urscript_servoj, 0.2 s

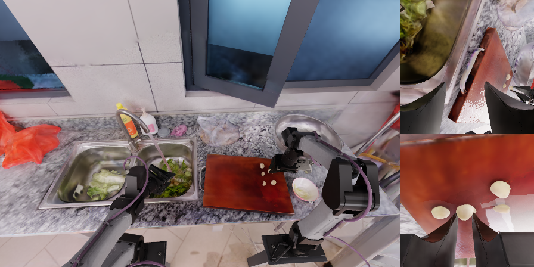R joints -6 97 69 -62 -1 97, 303 -304 72, 0 2 -100, -98 22 1, 18. L joints -11 52 22 -4 12 -64, 267 190 109, 75 -36 -55, 34 -50 80, 49. Camera -88 65 802, 66 -3 -75, -5 -100 -1
servoj([-0.1019, 1.6995, 1.2028, -1.0797, -0.0141, 1.6855]) # right
rq_move(203) # right
servoj([-0.1938, 0.9079, 0.3790, -0.0650, 0.2114, -1.1248]) # left
rq_move(112) # left

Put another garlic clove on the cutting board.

servoj([-0.0997, 1.7198, 1.1508, -1.0189, 0.0304, 1.7406]) # right
rq_move(255) # right
rq_move(109) # left
